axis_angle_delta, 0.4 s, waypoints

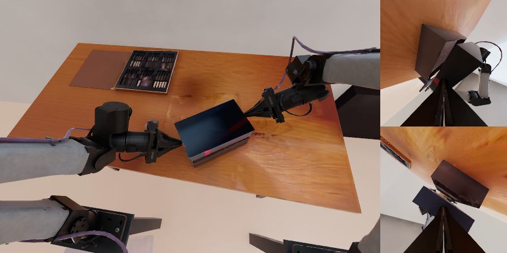R 356 -97 92, -20 85 -49, -68 -48 -56, 0. L 240 100 86, 25 -87 -42, 63 -19 76, 0. Camera 58 2 543, 46 13 -88, 14 -99 -7

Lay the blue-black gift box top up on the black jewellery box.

right position: -1.0 1.0 -2.4; rotation: 0.43 0.80 0.42 4.4
left position: 1.0 -1.1 0.1; rotation: -0.29 -0.96 0.05 5.2
